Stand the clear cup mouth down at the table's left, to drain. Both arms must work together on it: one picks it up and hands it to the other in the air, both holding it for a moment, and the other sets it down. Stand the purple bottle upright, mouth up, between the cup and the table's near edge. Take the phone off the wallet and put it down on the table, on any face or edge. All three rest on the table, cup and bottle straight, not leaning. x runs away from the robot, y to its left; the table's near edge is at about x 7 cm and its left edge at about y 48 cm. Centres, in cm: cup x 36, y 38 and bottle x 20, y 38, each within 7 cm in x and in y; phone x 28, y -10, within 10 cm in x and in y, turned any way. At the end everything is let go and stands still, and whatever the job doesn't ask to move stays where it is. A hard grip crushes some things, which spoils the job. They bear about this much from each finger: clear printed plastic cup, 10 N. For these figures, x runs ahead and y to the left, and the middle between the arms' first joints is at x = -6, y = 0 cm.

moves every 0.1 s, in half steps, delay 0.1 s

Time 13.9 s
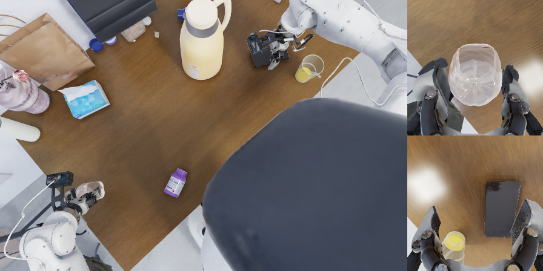C580 R558724362475595484470508595100e627637315 L401722231490589545598500521065e450662141

R547504570511496493500e468424531 L492522497
R556506584513494490500e453420537 L489542494498498503500
R561504588514494488500e455432531 L495546493
R563498588516496490500e460444525 L498536496
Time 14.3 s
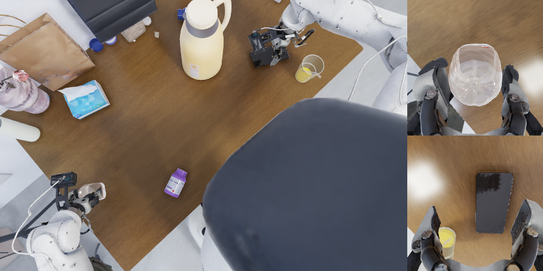C580 R561728369477596486467506594100e623630319 L400728230488589544598502522065e451663141

R554494570513498490500e475462516 L495524496
R528494539508500493500 L495516496
R503498510 L494508498
L494506498
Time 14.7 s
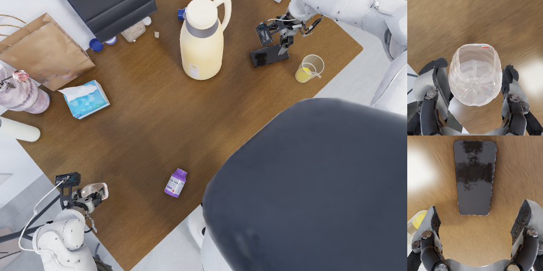C580 R569727379482598492466501594100e618624322 L400732230489589543598502522065e452665142

L494504498
L497502498
L497502498
L495502496
L497502498
hold
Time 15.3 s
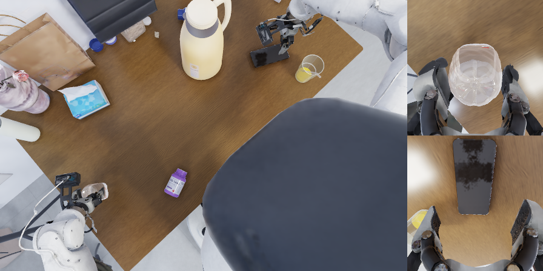C580 R569727380482598492466501594100e618623322 L400732230489589543597502522065e452665142

hold
hold
L497500500500500500527
L497500500500500500528
L500500500500500500519
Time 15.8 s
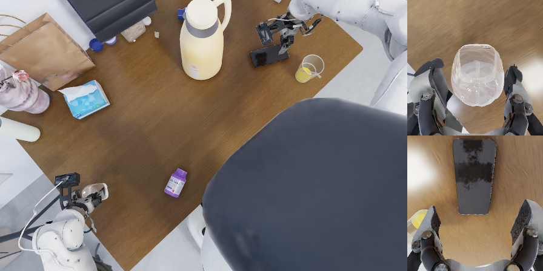C580 R569727380482598492466501594100e618623322 L399732230488589543597502522081e452665142

hold
hold
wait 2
L504474488
L506448477
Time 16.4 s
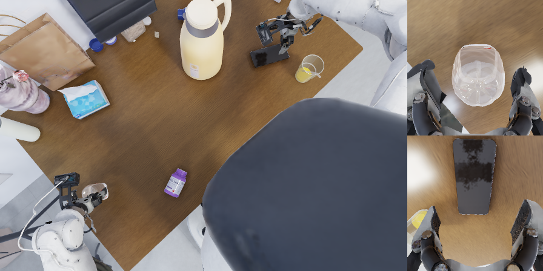C580 R569727380482598492466501594100e618623322 L400732229489589543597501523092e451664141

L519414469496504502500
L537396466492508501500
L575422495481520505500
L607458523471526508500
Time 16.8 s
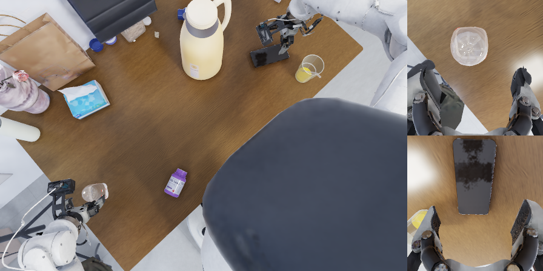C580 R569727380482598492466501594100e618623322 L407715223490593536598503518092e449657137

L629478546469530504500
L629480550469532504500e443488572
L627488552469532504500e412442589
L618496541467532507500
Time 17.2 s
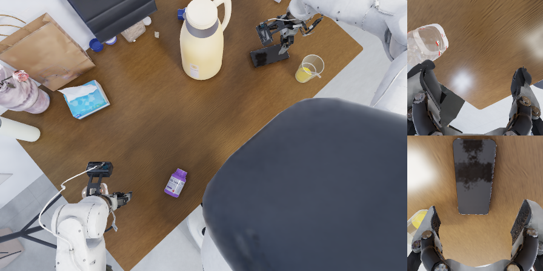C580 R569727380482598492466501594100e618623322 L433712232495599516600506498092e440653149

L619508540464532507500e412406655
L629516540460536509500e430400697
L632524540456538511500e459406730
L623530538455538515500e497418747
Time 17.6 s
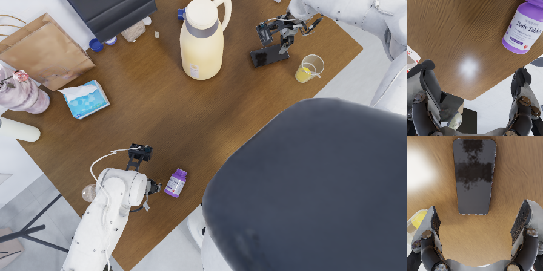C580 R569727380482598492466501594100e618623322 L454714239497600499598503481092e430643171

L595526534462532516500e531442713
L571522533473524512500
L547516524483514505500
L536512516489510504500
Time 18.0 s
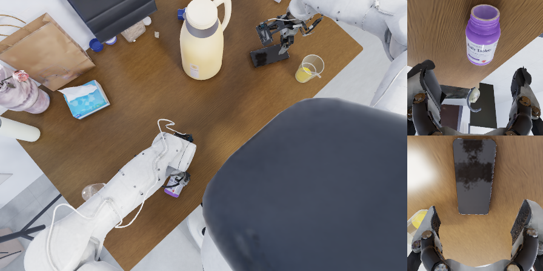C580 R569727380482598492466501594100e618623322 L475719246488597477592502461092e434633208

L514506508495504503500e520484536
L502500504e508486516
L492498504
L496498502
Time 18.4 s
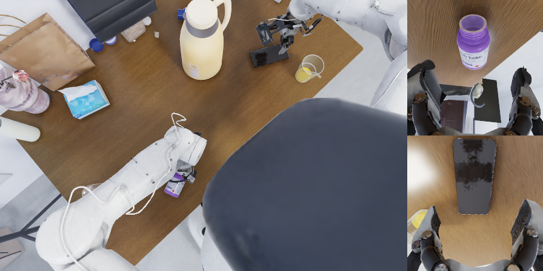C580 R569727380482598492466501594100e618623322 L478720248486596474591501458092e438632216

hold
hold
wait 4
R500518497503502492500 L495516493
R501534496505504487500 L490532487
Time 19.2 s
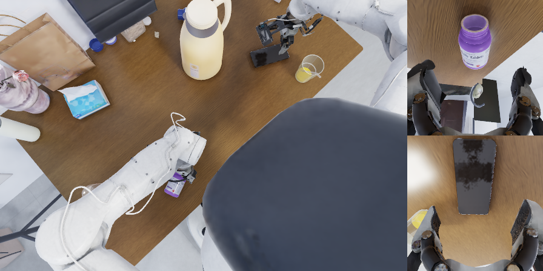C580 R569728380483598493467501594100e617624323 L478721248486595474591502458092e438632215

R498564486506502477500 L486558476498500499494
R502584484508504471500 L485576470498500499494e503508502
R502578484503502480500 L489568471e507500511
R506562489500500490500 L488548480
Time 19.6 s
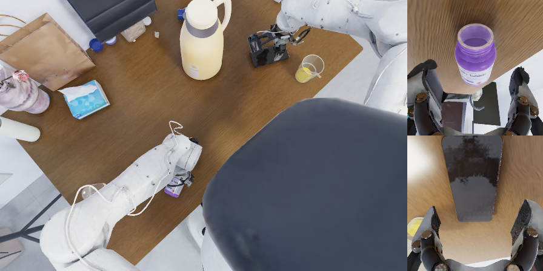C580 R570740379498600499470500595100e610625325 L475732244487596474591501458087e438635215

R504544498 L493534489
R502534497 L499528489
R501522498500500497500 L501520493e507492513
R502516501 L502514494e509484517
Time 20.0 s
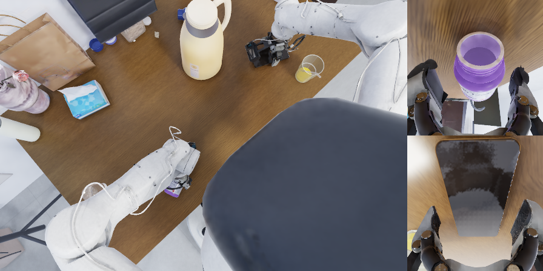C580 R570748378501600499470501595100e605628327 L474739241486595473591501458087e439636215

R499508502501500498460 L497504500502502501466
R500504500501500498460 L499502502500502500466
R498502499500500500470 L502500501500502500477
R498502499500500500486 L502500501500500500490
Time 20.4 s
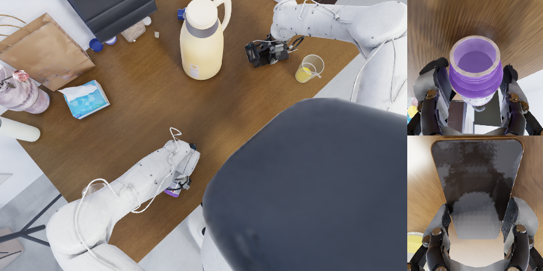C580 R571749378502600499470501595073e604629327 L474740241486595473591501458063e439634217

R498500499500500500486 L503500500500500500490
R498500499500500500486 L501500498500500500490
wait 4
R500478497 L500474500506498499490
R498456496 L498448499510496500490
